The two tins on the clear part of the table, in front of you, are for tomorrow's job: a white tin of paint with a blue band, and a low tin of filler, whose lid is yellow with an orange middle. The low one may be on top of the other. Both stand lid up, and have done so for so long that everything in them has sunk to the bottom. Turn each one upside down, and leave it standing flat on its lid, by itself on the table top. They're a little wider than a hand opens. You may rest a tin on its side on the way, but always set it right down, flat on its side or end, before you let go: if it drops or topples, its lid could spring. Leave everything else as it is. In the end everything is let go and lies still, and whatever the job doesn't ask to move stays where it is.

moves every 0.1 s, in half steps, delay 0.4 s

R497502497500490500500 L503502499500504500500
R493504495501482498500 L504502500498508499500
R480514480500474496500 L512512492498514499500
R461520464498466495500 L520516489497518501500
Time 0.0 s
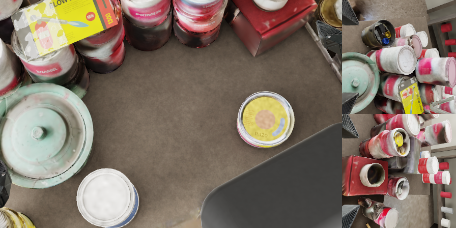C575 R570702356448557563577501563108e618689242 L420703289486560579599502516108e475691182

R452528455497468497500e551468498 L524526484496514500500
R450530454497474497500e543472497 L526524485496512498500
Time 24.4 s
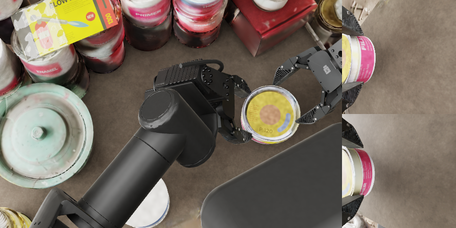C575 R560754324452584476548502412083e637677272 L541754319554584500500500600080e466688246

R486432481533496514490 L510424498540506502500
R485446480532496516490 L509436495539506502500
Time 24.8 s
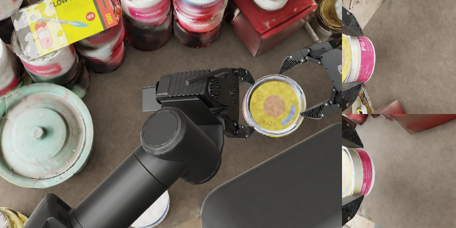C575 R559738325445584495547526416083e644671261 L540738321550584521501475597080e460689241

R479478482532496516490 L506468496540508502500
R479490482530494515490 L504478495539508502500
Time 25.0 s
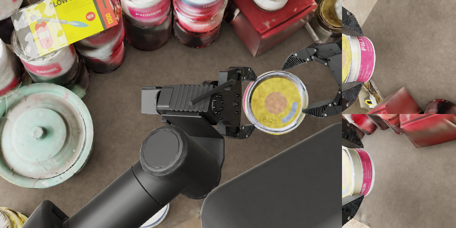C575 R558732325441581506546539420083e646669254 L540732321549581531503463593080e457689237

R480496480530494515490 L505484493539510502500
R478498481530494515490 L505486493539512502500
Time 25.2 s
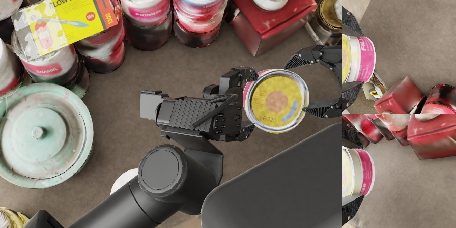C575 R558728325438577516544551426082e646667247 L539729321548577541505451587080e453689233

R478500480530494515490 L506488492537512501500
R475500483531494514490 L505488493537512501500
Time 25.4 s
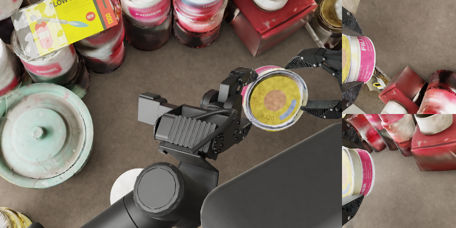C575 R556727325434571525542562434082e645666241 L538727321548572551507439579079e450688229

R475500483529494513490 L503490493537512501500
R473500482529492515490 L501490492537514501500
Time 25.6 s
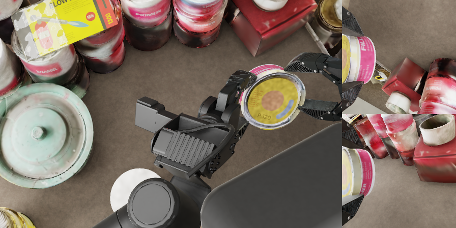C575 R555727325431564533540572444082e644665236 L537727321548565559511429570079e447687225

R471502481529492515490 L501490492537516501500
R470502483529490513490 L501490494536516503500e484490476
